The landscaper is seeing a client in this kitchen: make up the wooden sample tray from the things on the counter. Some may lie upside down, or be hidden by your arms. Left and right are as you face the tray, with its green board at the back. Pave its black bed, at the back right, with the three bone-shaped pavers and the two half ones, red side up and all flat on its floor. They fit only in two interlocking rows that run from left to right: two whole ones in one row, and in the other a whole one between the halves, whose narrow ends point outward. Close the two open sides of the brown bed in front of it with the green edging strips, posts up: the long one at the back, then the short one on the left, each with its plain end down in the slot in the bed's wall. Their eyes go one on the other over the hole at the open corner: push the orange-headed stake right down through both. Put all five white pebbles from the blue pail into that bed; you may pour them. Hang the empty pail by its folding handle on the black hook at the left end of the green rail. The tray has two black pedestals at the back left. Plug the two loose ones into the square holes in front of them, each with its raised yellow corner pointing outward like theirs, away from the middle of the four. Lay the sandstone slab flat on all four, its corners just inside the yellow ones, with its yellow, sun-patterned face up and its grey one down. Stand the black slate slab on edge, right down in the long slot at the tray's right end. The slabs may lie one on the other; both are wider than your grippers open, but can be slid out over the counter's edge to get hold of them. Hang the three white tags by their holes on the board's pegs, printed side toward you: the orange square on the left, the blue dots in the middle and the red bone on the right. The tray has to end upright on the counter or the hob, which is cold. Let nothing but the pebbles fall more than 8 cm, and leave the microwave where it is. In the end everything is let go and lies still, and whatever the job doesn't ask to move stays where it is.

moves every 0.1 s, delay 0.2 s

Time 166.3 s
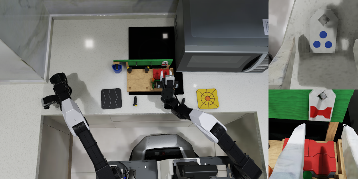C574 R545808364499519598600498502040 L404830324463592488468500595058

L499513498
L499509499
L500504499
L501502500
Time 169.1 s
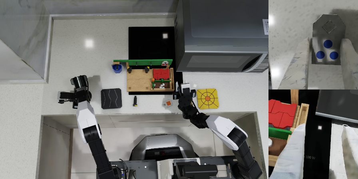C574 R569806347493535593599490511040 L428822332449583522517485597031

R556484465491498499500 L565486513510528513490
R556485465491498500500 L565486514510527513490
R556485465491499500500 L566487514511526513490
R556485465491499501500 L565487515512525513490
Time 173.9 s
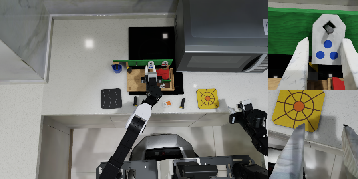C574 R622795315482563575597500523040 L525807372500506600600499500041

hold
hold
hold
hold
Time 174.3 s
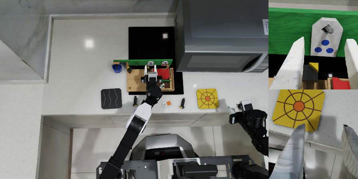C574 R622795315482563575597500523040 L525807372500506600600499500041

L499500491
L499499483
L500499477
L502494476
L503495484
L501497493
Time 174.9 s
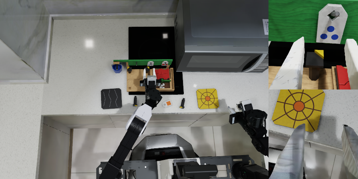C574 R622795315482563575597500523040 L524808366499507600600500501041

L500497498
L500497499
L501497499
L501496499
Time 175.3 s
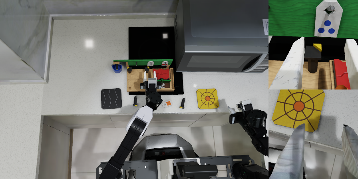C574 R622795315482563575597500523040 L524808364499507600600500501041

L501497499
hold
hold
hold
L503499492495502493536
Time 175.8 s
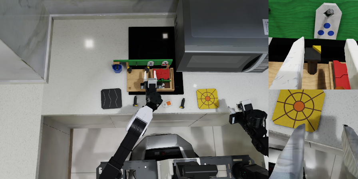C574 R622795315482563575597500523040 L525807364499506600600500501041

L506498485490503486536
L511494474482504478521
L514493467476503472500
L517493466473499471500
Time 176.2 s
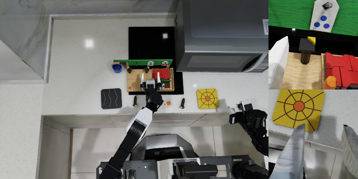C574 R622795315482563575597500523040 L527808359505520598597478500076

L519495469471496470500
L519498471469491472500
L517500473468487475500
L516500475469484477500
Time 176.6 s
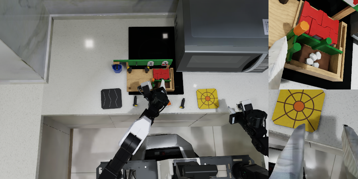C574 R622795315482563575597500523040 L533808345515554583576441525076

L514502476469480479500
L513506479469477482500
L513509481469475484500
L513518485468472488500
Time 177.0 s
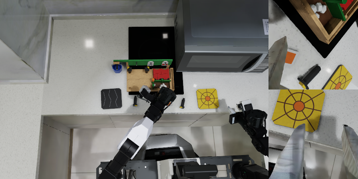C574 R622795315482563575597500523040 L539809335518580557539441571076

L512521489469470491500
L513521493471469494500
L513521494472469496500
L512520497479476498500
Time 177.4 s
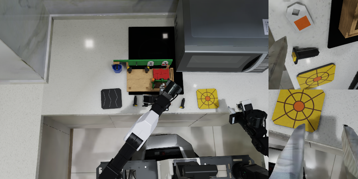C574 R622795315482563575597500523040 L544816328515596524493477597076

L509519498485483500500
L508517500492491500500
L508516502498497500500
L505510501
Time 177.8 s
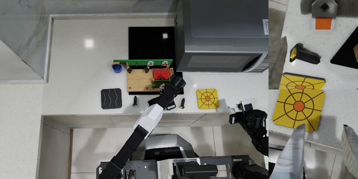C574 R622795315482563575597500523040 L548823327513599505466499594076

L503504499
L501502500
hold
hold
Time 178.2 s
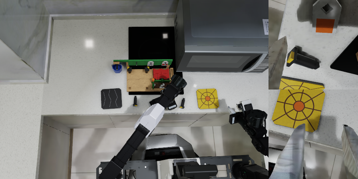C574 R622795315482563575597500523040 L549825327512599505465500594076

hold
hold
hold
hold
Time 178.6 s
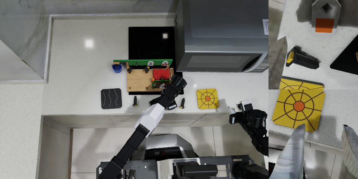C574 R622795315482563575597500523040 L549825327513599505465499594076

L500509499500501500482
L500518498500501500482
L500520497499501500490
L500517496
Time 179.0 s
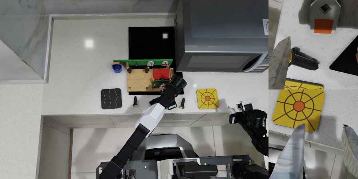C574 R622795315482563575597500523040 L549829328513599506465499594059

L501513498
L501511498
L502506498
L501502498
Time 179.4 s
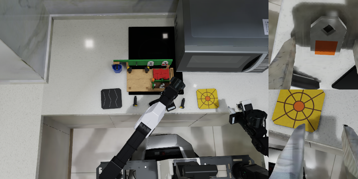C574 R622795315482563575597500523040 L549835327513599505466500594058

L501501498
L501501498
L501501498
L501501498
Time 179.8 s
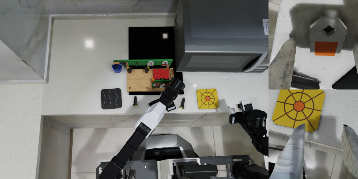C574 R622795315482563575597500523040 L549835327513599505466500594058

L501501498
hold
hold
L500500500500500500460
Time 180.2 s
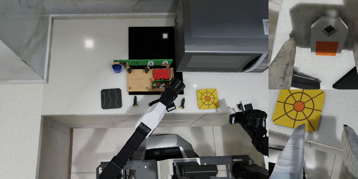C574 R622795315482563575597500523040 L550835327513599505466500594058

L500500500500500500460
L500500500500500501460
L499500501500500501469
L500501501500500500469
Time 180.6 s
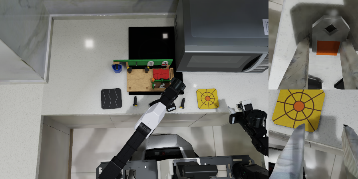C574 R622795315482563575597500523040 L550835327513599505466500594031

L500501501500500500469
hold
hold
hold
hold
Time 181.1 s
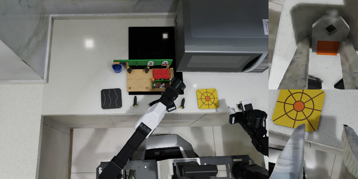C574 R622795315482563575597500523040 L550835327513599505466500594031

L498489501501502500490
L497476502502503500490
L489469512513516499490
L481467521523529498490
L470468523527533502490
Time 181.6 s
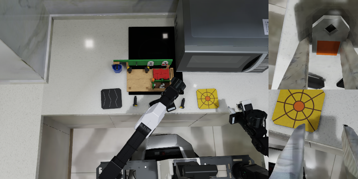C574 R622795315482563575597500523040 L549832328513599509480494598031

L466472524529534505490
L466476523530533510490
L465478523531530513490
L466476523531528517490
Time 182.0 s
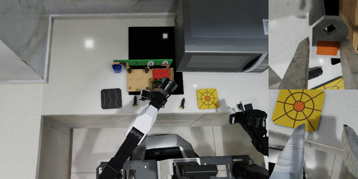C574 R622795315482563575597500523040 L537822338517590540533456584031

L465476524531526521490
L466476524530523524490
L465476524530520527490
L465476524529517530490
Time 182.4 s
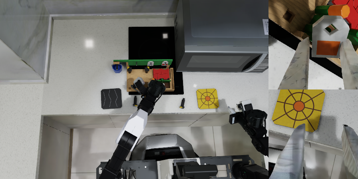C574 R622795315482563575597500523040 L525814349514571569577448538031

L464477524529514532490
L468480522524509531490
L471484521520504528490
L482495518511502516490
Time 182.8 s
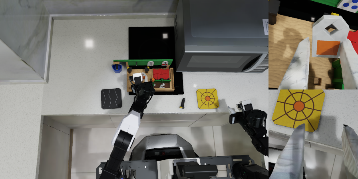C574 R622795315482563575597500523040 L512805358505543590599484502031

L490502516504500505490
L495503514
L499499514
L499496509
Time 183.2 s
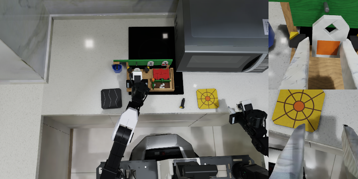C574 R622795315482563575597500523040 L507806364500537593600500500031

L499495504
L499494501
L499494501
L499494501
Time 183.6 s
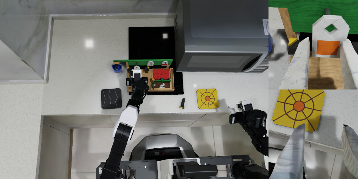C574 R622795315482563575597500523040 L506806367500536593600500500031

L500495500
L500496500
L500498500
hold
hold
L500497502
L499496504
L499497504
L499499502
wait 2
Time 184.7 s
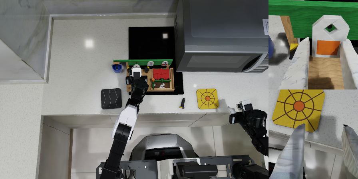C574 R622795315482563575597500523040 L506805368500535594600500500031

hold
L500503502
L500504505
L500503505
L500506505
L500507506
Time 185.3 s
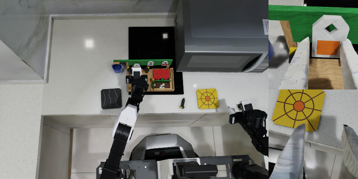C574 R622795315482563575597500523040 L506804369500534594600499500031

L500500500
L500500500500500500490
hold
hold
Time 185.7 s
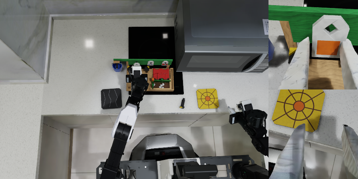C574 R622795315482563575597500523040 L506804370500534594600500500031

hold
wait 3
L500498495
L500496489
L499499488
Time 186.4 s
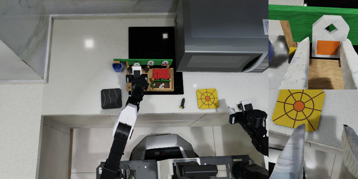C574 R622795315482563575597500523040 L506804370500534594600500500031

L499499491
L499503498
L500505504
L501503505
